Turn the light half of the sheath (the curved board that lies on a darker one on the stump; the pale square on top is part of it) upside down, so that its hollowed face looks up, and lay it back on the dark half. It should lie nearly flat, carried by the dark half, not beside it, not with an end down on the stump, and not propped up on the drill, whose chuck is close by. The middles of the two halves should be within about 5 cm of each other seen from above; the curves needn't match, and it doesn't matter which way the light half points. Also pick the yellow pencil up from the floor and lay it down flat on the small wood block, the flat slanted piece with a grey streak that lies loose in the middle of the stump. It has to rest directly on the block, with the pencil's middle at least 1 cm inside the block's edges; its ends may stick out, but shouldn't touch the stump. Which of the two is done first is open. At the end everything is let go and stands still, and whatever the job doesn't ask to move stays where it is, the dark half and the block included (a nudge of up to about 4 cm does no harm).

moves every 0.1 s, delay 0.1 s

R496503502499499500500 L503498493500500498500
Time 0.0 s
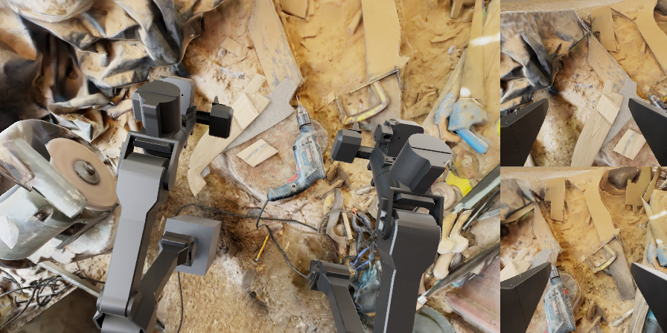C584 R564647287513563577599499484087 L470651305513567573598502481087

R492506505497497500500 L505496486499500496500
R483513510494494500500 L513491469498501491500
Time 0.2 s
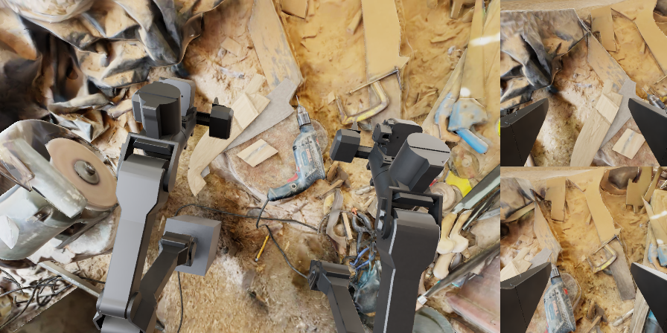C584 R563648287512564576599499485087 L470651304514567573598500481087

R476519514491492499500 L518487456498502487500
R467525517489490499500 L517484441497501482500
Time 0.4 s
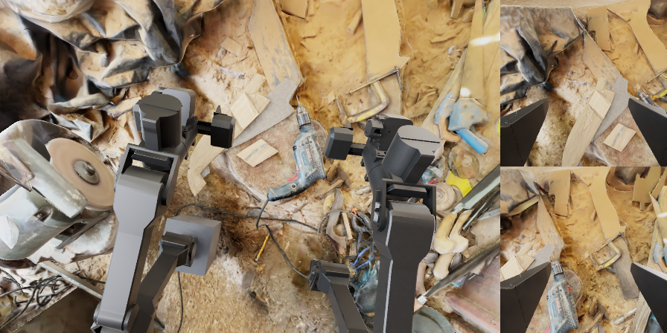C584 R560651289509567573599498490087 L473648297518567572598494481087

R464528518488489499500 L513483433496500480500
R461529518488488498500 L507482429495499477500
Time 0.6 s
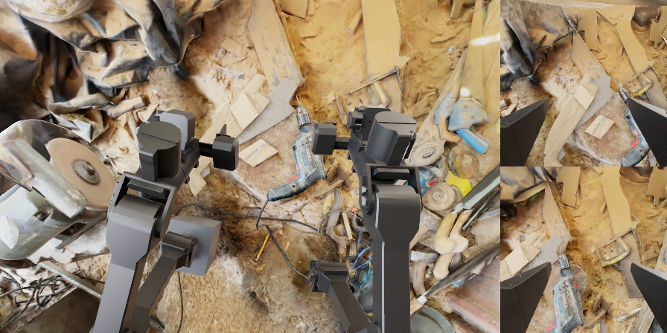C584 R553656293504573568600497497087 L476645285527565571596481481087

R461528518488488498500 L503482429494498476500
R461528518489488498500 L491482434495493476500
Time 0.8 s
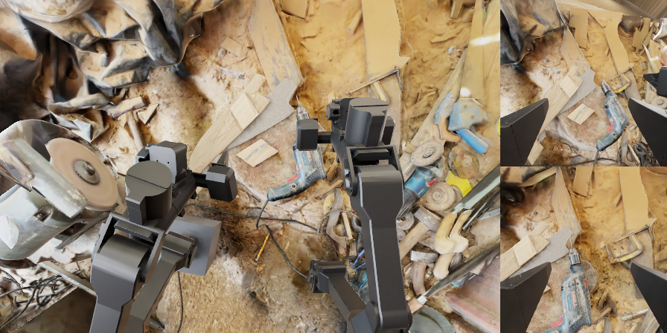C584 R545662296499579562600496506087 L478641271536562569592465483087

R461528517489488498500 L481483439496488476500
R461529517489488498500 L477484443496484474500
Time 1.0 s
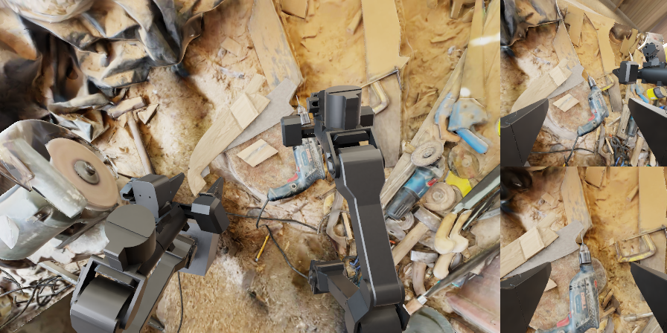C584 R537668300496583555599495515087 L475637258541558570586449491087

R461530517490489498500 L479484445496484472500
R463531516490489498500 L490485444492497469500
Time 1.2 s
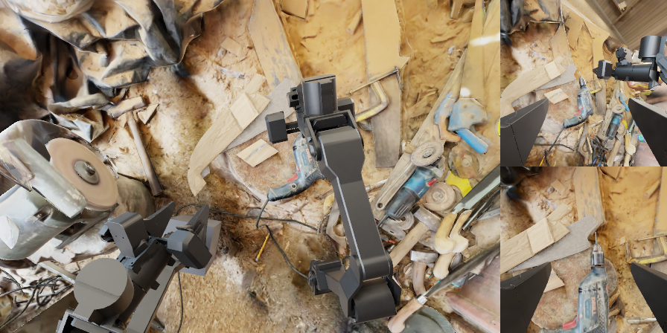C584 R529674303493587548597495524087 L471634245544550575575434500087

R462532515490489498500 L501485441490511467500
R463532515491489498500 L505485447485522469500
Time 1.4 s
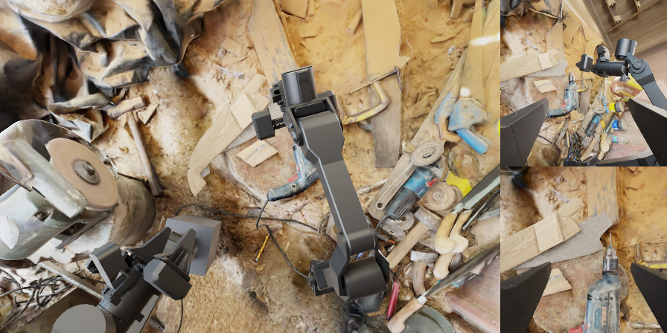C584 R521681306491591541595495531087 L470631234554543572559419504087

R464534515491489498500 L503485455481525472500
R465535515492489498500 L502485464478529479500
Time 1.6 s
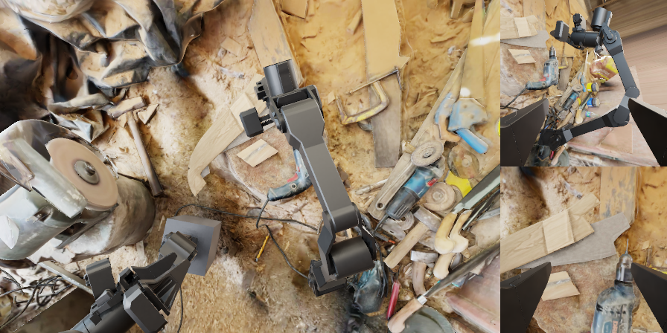C584 R514688309489593534592496539087 L471628224573537558541409505087

R466537514492490498500 L501486471477530483500
R470535511492491498500 L501488480480527489500
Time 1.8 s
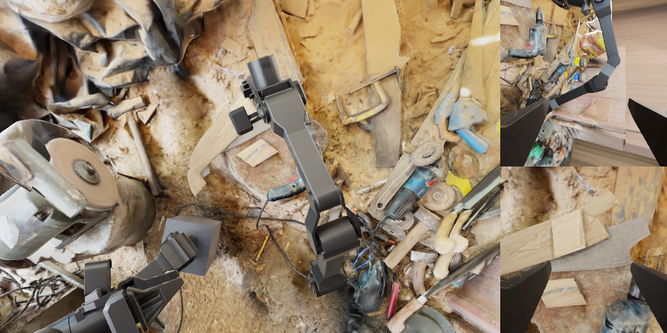C584 R507695312488595528589497546087 L471625217588532536530405513087

R475530510493492498500 L502490487483522494500
R483521507496494499500 L502493492489514497500
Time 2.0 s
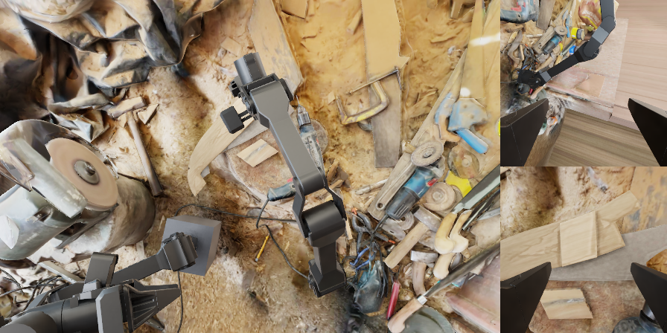C584 R501702314488597522586499551087 L472623214594529515526406521087

R490514504498496500500 L501495494493509498500
R495506502 L500498497497504499500
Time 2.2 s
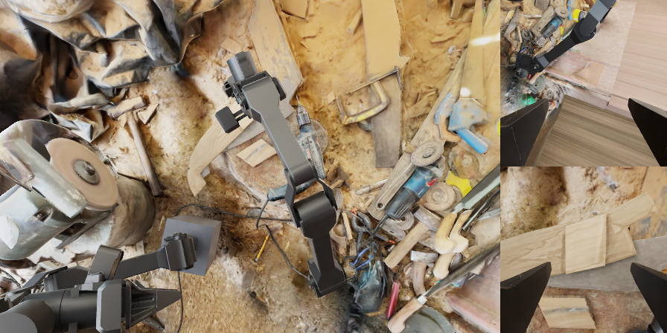C584 R498706315488598519584500555087 L472622212596528505526407525087

R499502501
hold
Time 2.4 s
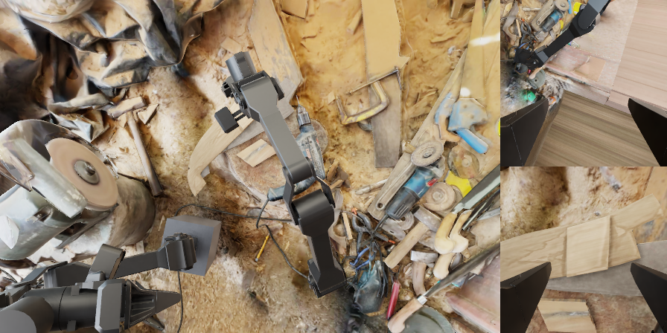C584 R497707315488598518583500556087 L472621212596528502527407526087

hold
hold
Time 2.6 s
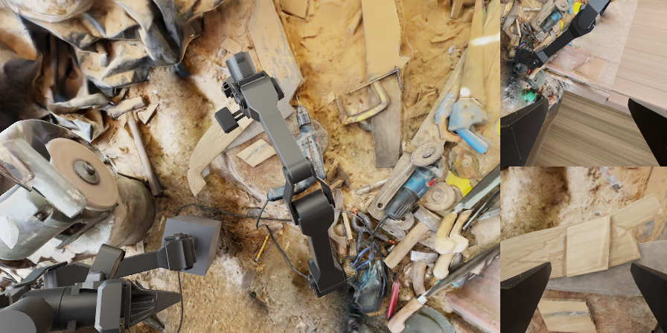C584 R497707315488598518583500556087 L472621212596528502526407526087

hold
R499503500
R498507500500500499500
R499515500499501499500
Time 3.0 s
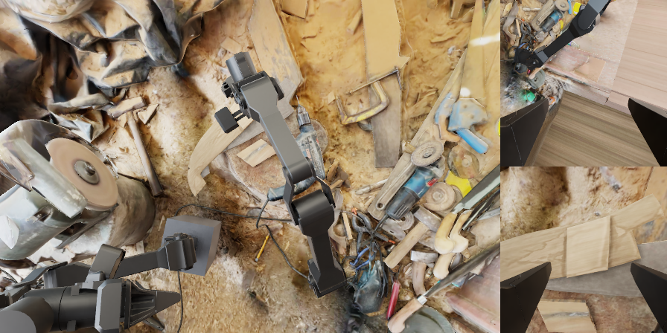C584 R497708315488598518583500556087 L472621212596528502526407526087

R498521501
R498525501498501499500
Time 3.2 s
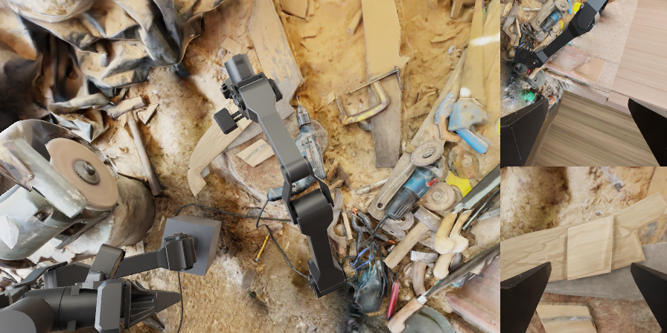C584 R496711315488598518583500556087 L472621212596528502526407526087

R498525501
R498518501499501499500
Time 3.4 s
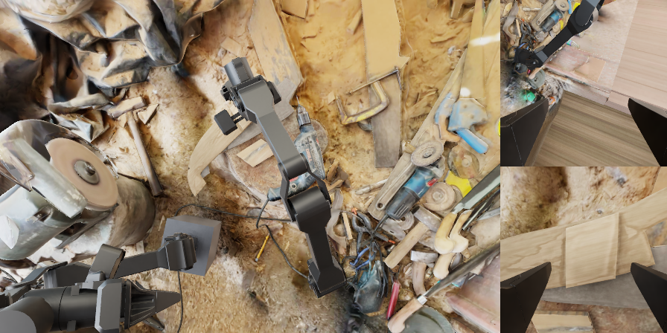C584 R496716315489598517583500555087 L472621212596528502526407526087

R499513501
R500507501
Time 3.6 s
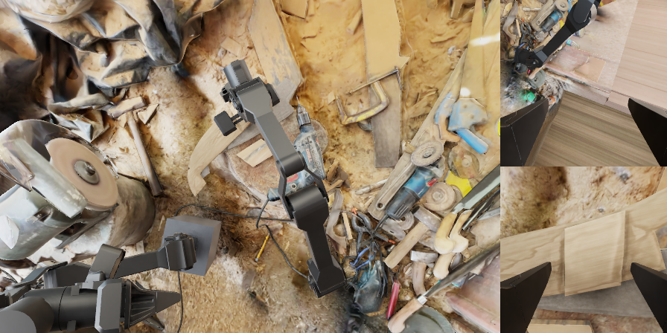C584 R496719315489598516584500555087 L472621212596528502526407526087

R501504501
R501502500500500499460
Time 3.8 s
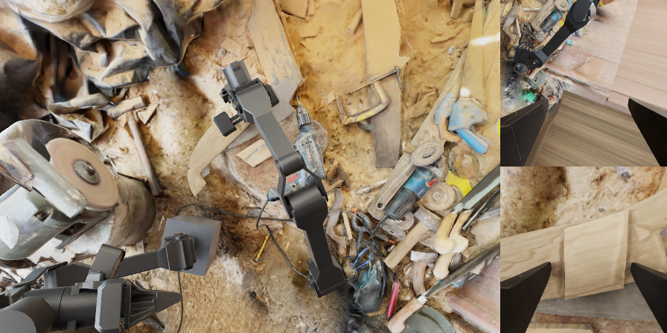C584 R496720316490598516584500555087 L472621212596528502526407526087

R500502500500500499460
R500502500500500500475
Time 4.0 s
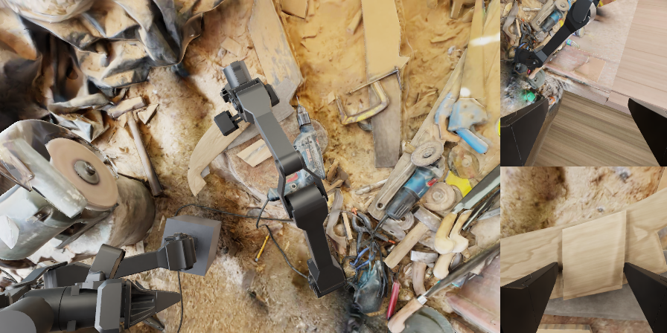C584 R496720316490598517584499555067 L472621212596528502526407526087

R500501500500500500485
R501502499499500500486
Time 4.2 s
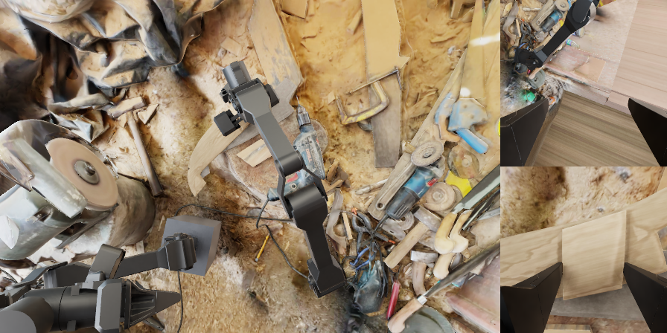C584 R496721316490598517584499555061 L472621212596528502526407526087

R501501500500500500486
hold
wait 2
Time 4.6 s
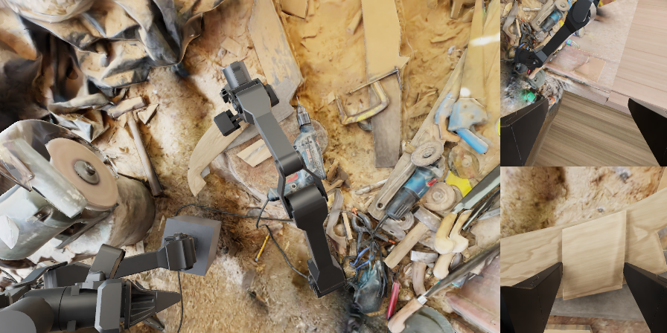C584 R496721316490598517584499555061 L472621212596528502526407526087

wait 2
R501498499
R501494498500499500490
R506484491500494500490
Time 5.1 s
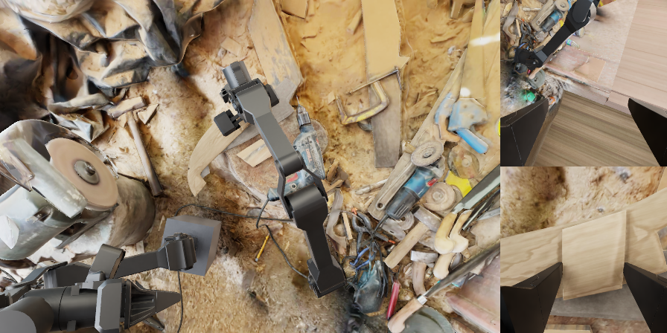C584 R496721316490598517584499555061 L472621212596528502526407526087

R509474484500490501490
R514461472501484503490
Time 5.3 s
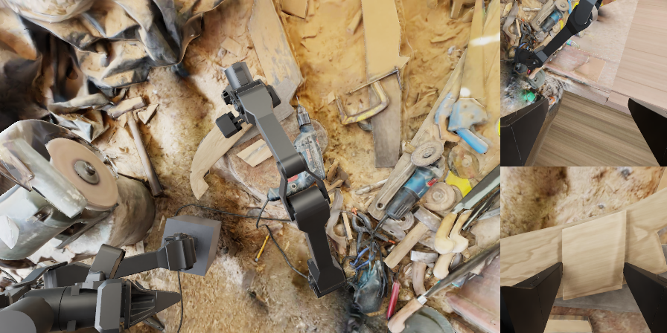C584 R498718313490598515581499558061 L472621212596528502526407526087

R517456462503480504490
R517453452506479505490
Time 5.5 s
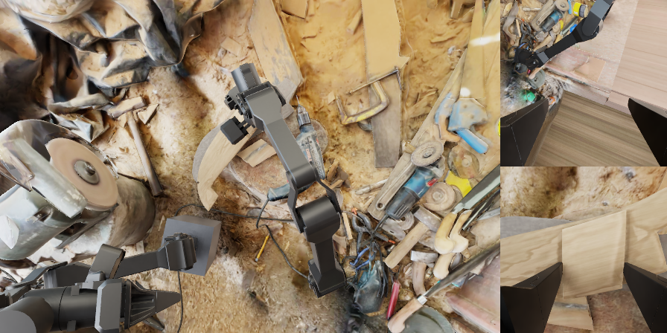C584 R501710307486598514574501567061 L472621212596528502526407526087

R514452449508480507490
R509453446511482508490
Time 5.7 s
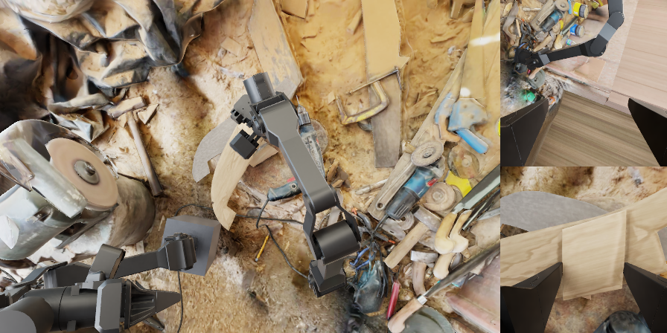C584 R504700297480597516563501578061 L472621212596528502526407526087

R506455444513484509490
R502458443516488511490
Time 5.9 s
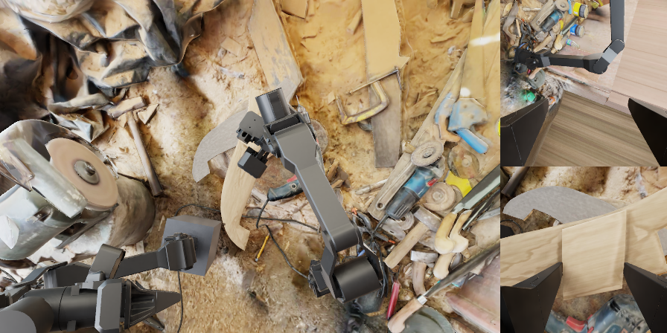C584 R506691286472594520553498585061 L472621212596528502526407526087

R501461442517490512490
R498466444518493515490
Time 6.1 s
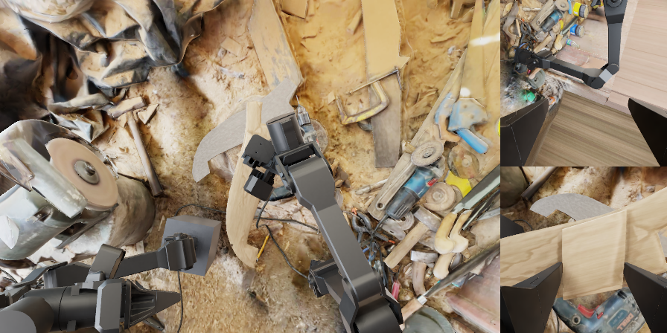C584 R506682275462589527547493588061 L472621212596528502526407526087

R497469445519495517490
R494471449519497521490
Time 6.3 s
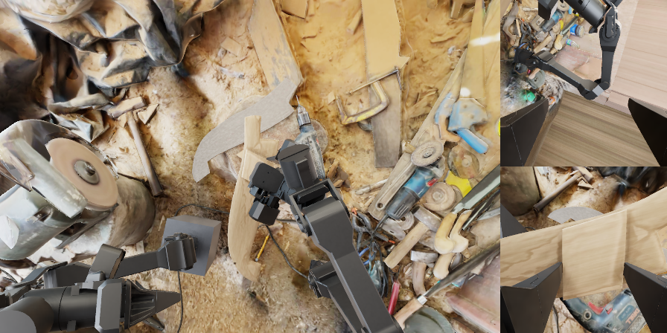C584 R506676263452580536544486589061 L472621212596528502526407526087

R493472452518498524490
R491472457515499530490
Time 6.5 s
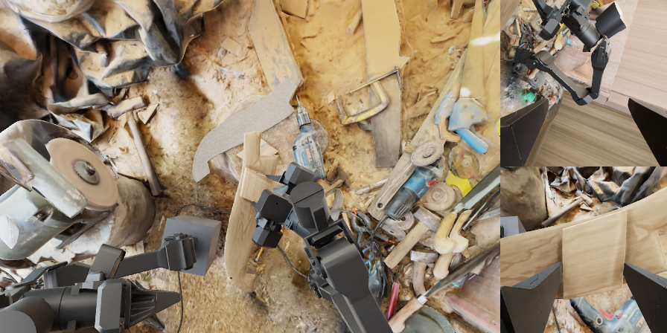C584 R505670253440566545545481587061 L472621212596528502526407526087

R490471461513500534490
R489468467507499537490
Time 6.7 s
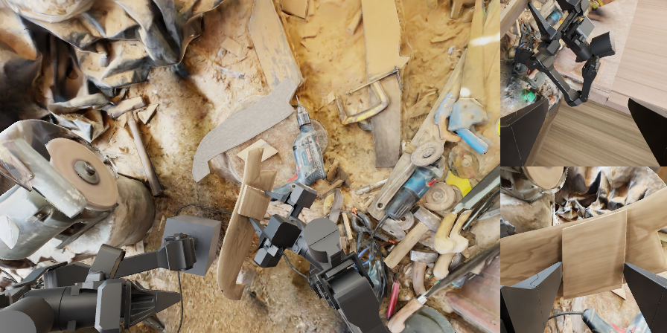C584 R503665245428547550548482586061 L472621212596528502526407526087

R490464471504497539490
R491462478498495540490
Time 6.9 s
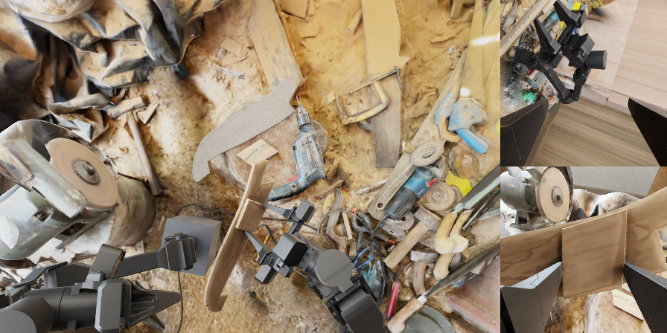C584 R501658239418525552551492585061 L472621212596528502526407526087

R491460482494493540490
R490461493488493537490
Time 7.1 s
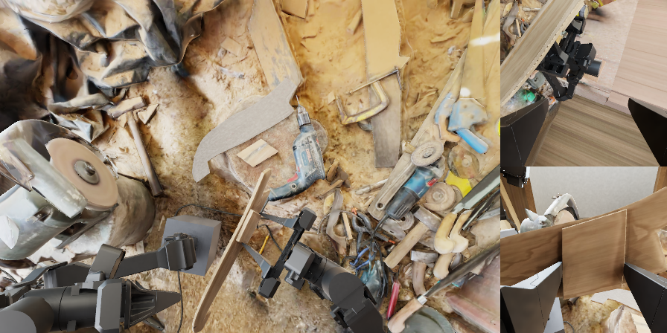C584 R499650234412501548548507587061 L472621212596528502526407526087

R489463501485492535490
R490471511484493529490
